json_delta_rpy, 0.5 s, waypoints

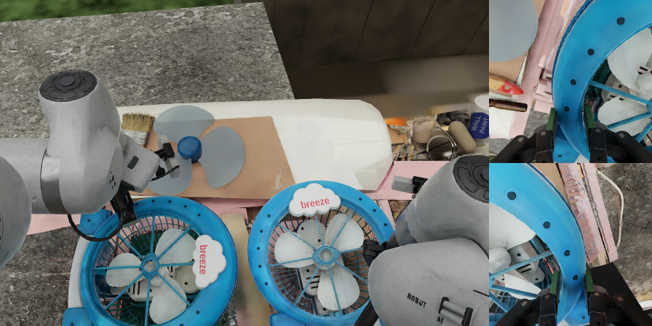R 319 -241 155, 1 1 -100, -30 -95 -1, 27. L 483 223 149, -5 2 -100, -94 -34 4, 31. Camera 126 37 892, 51 -5 -86, -10 -99 0

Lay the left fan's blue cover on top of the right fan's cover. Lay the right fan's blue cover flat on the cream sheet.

{"right": {"position": {"x": 10.1, "y": -3.8, "z": 23.0}, "grip": 0.00}, "left": {"position": {"x": 5.0, "y": 0.0, "z": 18.0}, "rotation": {"roll": 0.0, "pitch": -0.5, "yaw": 0.9}, "grip": 0.00}}
